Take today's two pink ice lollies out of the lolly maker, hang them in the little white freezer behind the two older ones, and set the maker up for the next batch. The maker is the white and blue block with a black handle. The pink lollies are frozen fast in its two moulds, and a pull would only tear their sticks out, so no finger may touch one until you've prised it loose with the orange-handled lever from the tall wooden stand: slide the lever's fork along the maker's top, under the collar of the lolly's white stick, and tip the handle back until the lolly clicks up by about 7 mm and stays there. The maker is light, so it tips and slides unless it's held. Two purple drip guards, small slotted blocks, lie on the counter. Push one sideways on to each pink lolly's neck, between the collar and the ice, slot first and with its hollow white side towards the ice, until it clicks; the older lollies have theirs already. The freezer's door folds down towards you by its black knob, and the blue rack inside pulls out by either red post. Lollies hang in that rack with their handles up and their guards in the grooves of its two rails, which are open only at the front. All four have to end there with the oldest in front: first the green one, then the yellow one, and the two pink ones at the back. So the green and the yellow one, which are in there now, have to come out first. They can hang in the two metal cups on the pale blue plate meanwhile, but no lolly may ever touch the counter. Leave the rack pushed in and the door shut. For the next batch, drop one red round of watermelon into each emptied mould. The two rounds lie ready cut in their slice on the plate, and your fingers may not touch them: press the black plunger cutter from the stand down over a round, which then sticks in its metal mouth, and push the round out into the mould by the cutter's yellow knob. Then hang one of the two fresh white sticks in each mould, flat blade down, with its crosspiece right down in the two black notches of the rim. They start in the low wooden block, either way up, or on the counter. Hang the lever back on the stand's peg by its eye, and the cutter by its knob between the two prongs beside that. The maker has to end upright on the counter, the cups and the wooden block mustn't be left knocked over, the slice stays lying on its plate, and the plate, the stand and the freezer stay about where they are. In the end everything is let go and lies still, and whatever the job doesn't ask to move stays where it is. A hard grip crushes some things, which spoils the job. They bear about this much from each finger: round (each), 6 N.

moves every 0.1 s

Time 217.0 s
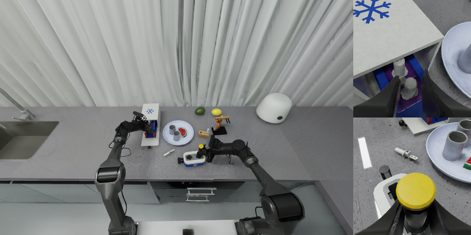C546 R529679353425559529537501593021 L449681403536565567588500452023

L497483475499488501500
L503487478500483501500
L509492483502481501500
L512504488503482500500
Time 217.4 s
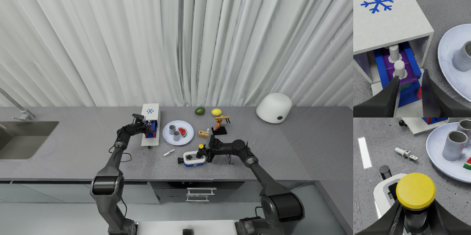C546 R529679353425559529537501593021 L451678395524567570595500468023

L511512491503483499500
L508519495502487500500
L505521498502491501500
L502519500502494502500
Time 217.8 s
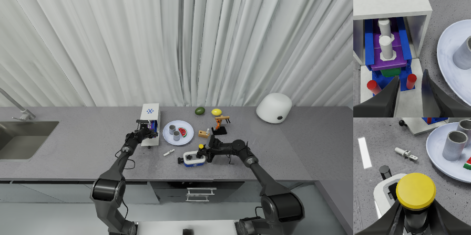C546 R529679353425559529537501593021 L455685391515569571598498481023

L501515502502496503500
L500507504503497503500
L500506505503499503500
L500507505503500503500
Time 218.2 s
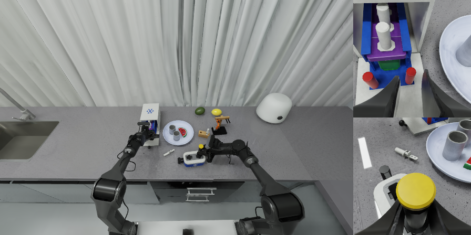C546 R529679353425559529537501593021 L455688390512569571599497485023

L500509504503500503500
L500510504502500503500
L500511505502500504500
L500511505502500504500
